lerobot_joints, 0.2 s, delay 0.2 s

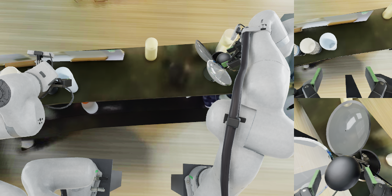R joints 43 17 -67 -112 48 102 -107, 564 -366 270, 8 52 -85, 92 -36 -14, 90. L joints 5 -64 6 -162 1 127 11, 348 361 396, 49 0 -87, 0 -100 -1, 91. Camera 14 -11 1188, 33 1 -94, 5 -100 1
{"right_j1.pos": 42.8, "right_j2.pos": 17.5, "right_j3.pos": -66.9, "right_j4.pos": -112.2, "right_j5.pos": 47.7, "right_j6.pos": 102.2, "right_j7.pos": -106.6, "right_grip.pos": 99, "left_j1.pos": 5.1, "left_j2.pos": -63.7, "left_j3.pos": 5.9, "left_j4.pos": -161.6, "left_j5.pos": 1.3, "left_j6.pos": 127.4, "left_j7.pos": 10.9, "left_grip.pos": 100}

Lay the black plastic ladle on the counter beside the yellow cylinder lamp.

{"right_j1.pos": 44.2, "right_j2.pos": 16.6, "right_j3.pos": -66.4, "right_j4.pos": -114.7, "right_j5.pos": 48.5, "right_j6.pos": 106.3, "right_j7.pos": -106.7, "right_grip.pos": 99, "left_j1.pos": 5.1, "left_j2.pos": -63.7, "left_j3.pos": 5.9, "left_j4.pos": -161.6, "left_j5.pos": 1.3, "left_j6.pos": 127.4, "left_j7.pos": 10.9, "left_grip.pos": 100}
